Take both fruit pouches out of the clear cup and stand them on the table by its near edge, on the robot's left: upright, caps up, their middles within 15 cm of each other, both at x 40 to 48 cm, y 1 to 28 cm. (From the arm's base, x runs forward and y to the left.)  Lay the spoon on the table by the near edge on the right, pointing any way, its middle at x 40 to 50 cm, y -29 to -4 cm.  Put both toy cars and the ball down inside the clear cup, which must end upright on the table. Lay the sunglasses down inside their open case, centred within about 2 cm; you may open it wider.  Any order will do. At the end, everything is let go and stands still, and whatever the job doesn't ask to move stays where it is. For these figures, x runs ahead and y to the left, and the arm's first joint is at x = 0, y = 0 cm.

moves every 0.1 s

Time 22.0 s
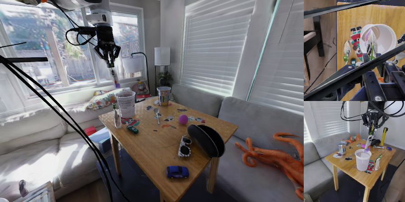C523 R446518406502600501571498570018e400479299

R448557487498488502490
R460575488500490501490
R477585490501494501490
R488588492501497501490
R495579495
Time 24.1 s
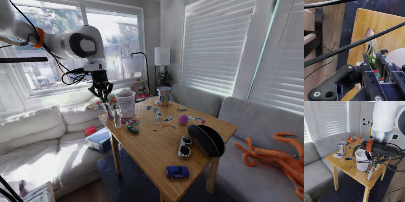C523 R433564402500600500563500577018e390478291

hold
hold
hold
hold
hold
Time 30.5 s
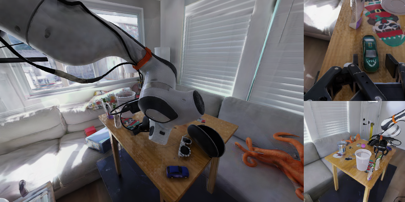C523 R478587369439560551566503575044e424483297

R499506502502501497460
R499506502502501497461
R499505502502501497470
R499505502502501497474
R499505502502501497474
R499505502502501497474
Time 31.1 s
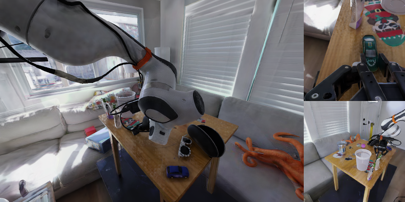C523 R478587369439560551566503575026e424483297

R499505502502501497490
R499505501501501497490
R498506500
R498506498
R498506498
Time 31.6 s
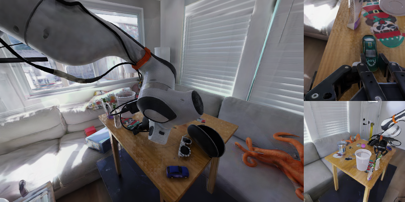C523 R478587370440561553566501575026e423483297

R498506498
R498506498
R498493498
R498481498
R496458503497499492490
R494435508494497486490
R491418515489495479490
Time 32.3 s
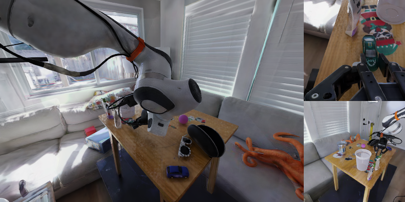C523 R478578372444565551565496576026e418481294

R488409520485495473490
R487408523482494470490
R487411523481494468490
R489417527480493468490
R491423532479493468490
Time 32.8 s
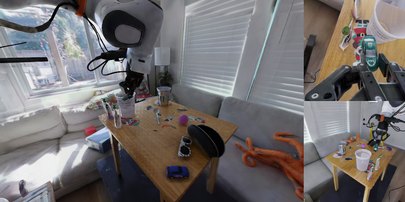C523 R472545383469590531552488585026e400478287

R489439545478492468490
R487452555477492469490
R484479562475492471490
R486501568475492472490
R495529553479495479490
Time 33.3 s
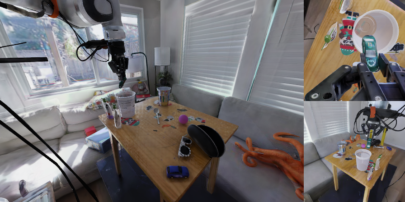C523 R461534405507600505535493594026e400478295

R503547536484498486490
R512556517490501493490
R517556506495503495490
R515552500498503496490
R511547496499503496490
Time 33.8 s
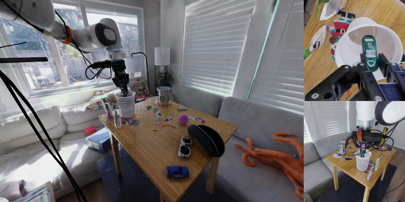C523 R461556413513599495532501595026e406480305

R509536494499503496490
R509528493499503496490
R509520494499503496490
R509516495500503496490
R510509496500503497490
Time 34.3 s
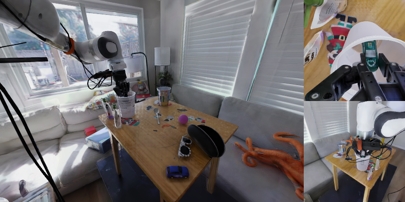C523 R460567412513599495532501595026e407481306

R510504496499502497490
R510499496499502497490
R510498497499502497490
R510497497499502497490
R510497497499502497490
R510497497499502497490
R510497497499502497490
R510497497499502497490
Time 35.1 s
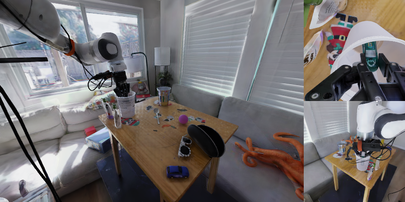C523 R461568412514599494532501595026e407481306

R508498498500502497490
R506498499
R503498500
R502498500
hold
hold
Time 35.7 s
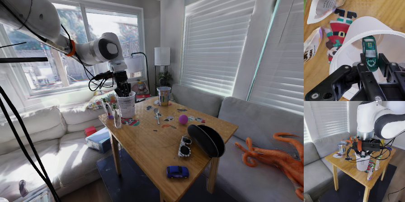C523 R463568411516599494534500594026e407481306

hold
hold
hold
hold
R500499500500500500514
R499499500500500500509
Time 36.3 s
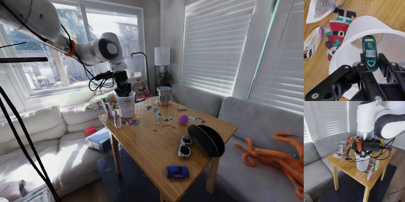C523 R463568412516599494534500594029e407481306

R499486500500500500509
R499473499
R501449496
R501430490498499503500
R513434470498496508513
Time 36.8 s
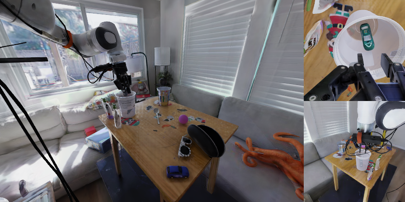C523 R465554411518598495535498594036e406480304

R524447453498493514513
R534476437499491520510
R539498429499490523500
R539514427500489523500
R536522428501488523500
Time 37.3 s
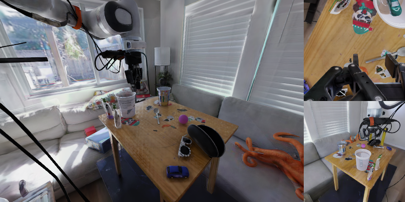C523 R483545387500600494528506596048e407479298

R532526429503488522500
R531526431504488522500
R531526433504488522500
R533526435505488523500
R535526437505489523500
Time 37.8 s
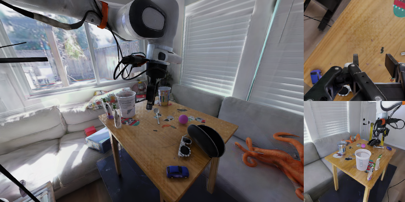C523 R499554357479598494517509598048e414480296

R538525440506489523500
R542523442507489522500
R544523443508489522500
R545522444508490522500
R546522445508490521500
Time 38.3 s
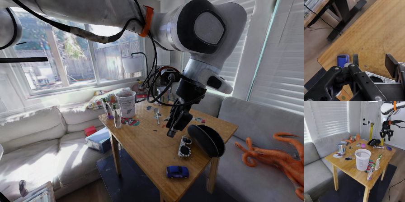C523 R515564328458590495505508600048e431486298

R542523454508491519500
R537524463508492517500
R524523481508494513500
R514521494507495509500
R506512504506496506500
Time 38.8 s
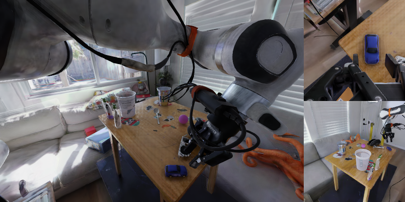C523 R526574313445584496499505600048e449497299

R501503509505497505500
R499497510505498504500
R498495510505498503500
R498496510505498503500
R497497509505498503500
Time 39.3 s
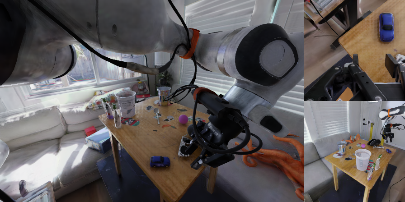C523 R526574313445583495498505600048e450498299

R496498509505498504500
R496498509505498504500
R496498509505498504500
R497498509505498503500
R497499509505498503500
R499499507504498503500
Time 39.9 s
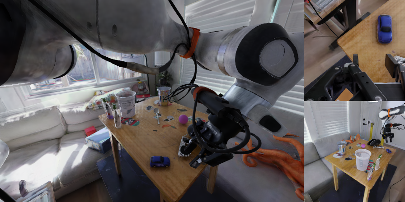C523 R526574314444583496498503600048e450498299

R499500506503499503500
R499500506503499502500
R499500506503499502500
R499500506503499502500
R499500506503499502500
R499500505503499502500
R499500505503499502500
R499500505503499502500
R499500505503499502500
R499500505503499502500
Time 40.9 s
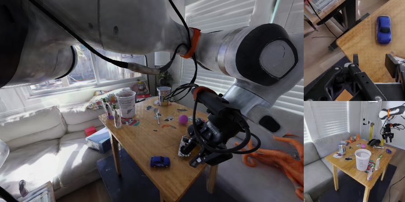C523 R525574315443582497497502600048e450499299

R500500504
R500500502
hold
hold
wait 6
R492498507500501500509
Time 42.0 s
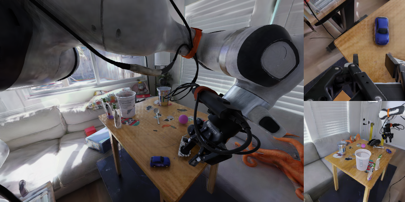C523 R525574315442582498497500600049e451499299

R484495513500501500509
R473493521500502500506
R463491527499503500500
R460497525498504499500
R461504521498504498500
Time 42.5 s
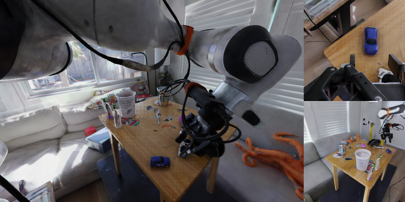C523 R519572322441580499497499600057e448497300

R469516513498504497500
R476526507499504497500
R480532503499504497500
R483534502499503498500
R484530502499503497500
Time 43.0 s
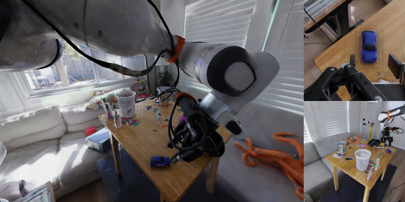C523 R513581324440580499498499600057e444494300

R485525503499502497500
R487521504499502497500
R487517504499502497500
R489512504499502496500
R490509504499501496500
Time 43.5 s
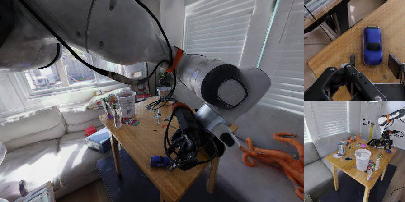C523 R511588323440580499499500600057e444494300

R490505504499501496500
R490503504500501496500
R491502503500501496460
R492501503499501497460
R493501503499501497460
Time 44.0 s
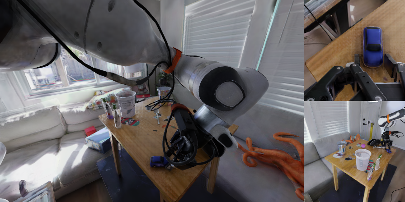C523 R511589324440580500499500600039e443493300

R493501503499501497460
R493501503499501497465
R493501503499501497468
R493501503499501497468
R493501503499501497468
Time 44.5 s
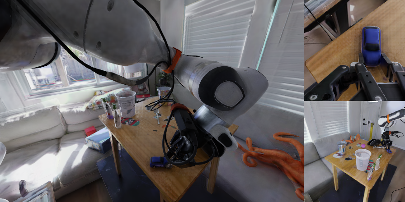C523 R511589324441581500499499600032e443493300

R493501503499501497490
R493501501
R495502499
R497502498
R498502498
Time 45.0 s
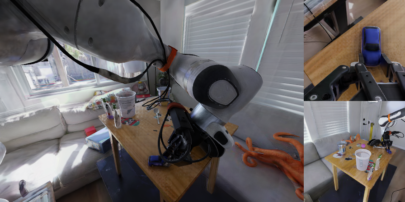C523 R509588325442582500499499600032e440491300

R499502498
R499502498
R499502498
R499502498
R499502498
R499502498
R500502498
R500502498
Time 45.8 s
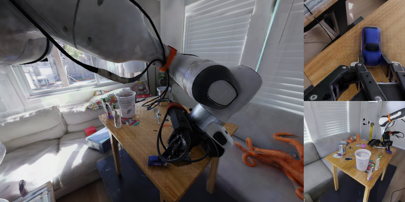C523 R509588325442582500500500600032e439491299

R501502498
R501502498
R501502498
R501502498
R501502498
R501502498
R500489499
R500476499
R492458516500500494490
R483443532500500489490
R471436550500499484490
R462438561500499481490
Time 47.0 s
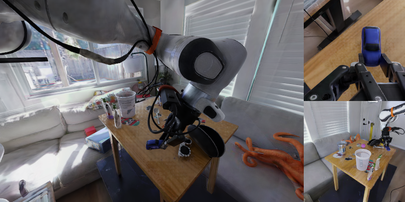C523 R506575336452588501500499600032e430486298

R457444564500499478490
R456450562500499478490
R457454560500499478490
R459455558500499478490
R462456558500500477490
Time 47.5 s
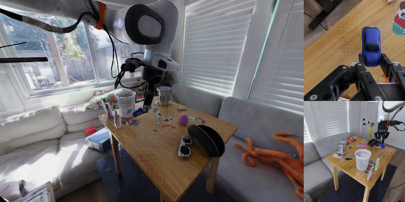C523 R491555363479598501498499600032e408479293

R463457559500500477490
R464459561500500477490
R465462563499500478490
R465469567499500478490
R466475570499500477490
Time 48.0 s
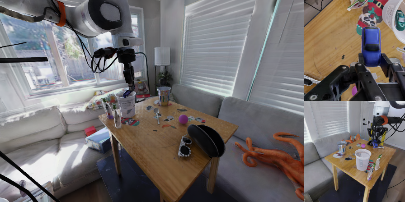C523 R475541389511599501497499600032e397478291

R469491571500500478490
R471505571500500480490
R482528556499500486490
R492546542499500491490
R503556523499501496490
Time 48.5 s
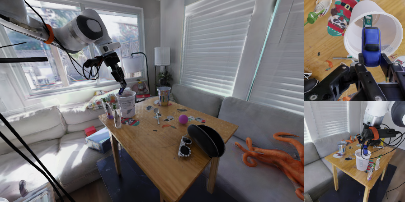C523 R462546411534594503496499600032e397478296

R509558511
R509548503
R508537501
R507526500
R507520500
